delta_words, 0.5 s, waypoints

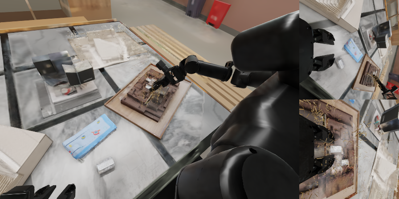R 109 667 696, -53 80 28, 47 0 88, 48. L -232 580 60, -5 74 67, 100 0 7, 40. Camera 732, 10 75 65, 99 -13 0

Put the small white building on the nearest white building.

R left 4 down 8 away 1 tipaway 0 close 3 L right 0 close 1
